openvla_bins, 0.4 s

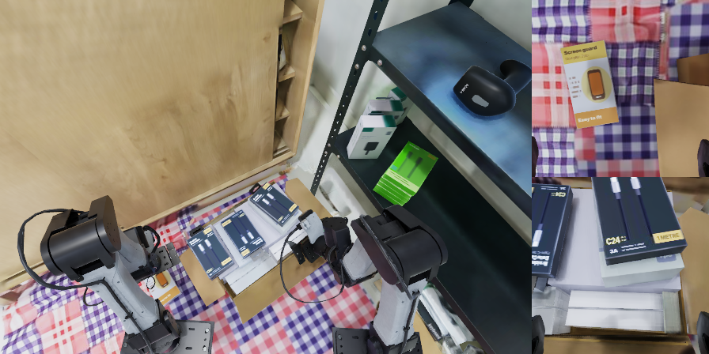R 112 174 926, -47 -17 87, 77 -55 31, 97. L -337 264 939, -15 22 96, 89 -40 23, 98. Camera 1226, 2 -49 -87

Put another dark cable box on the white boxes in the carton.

137 127 129 128 127 125 255 161 109 123 127 125 121 255
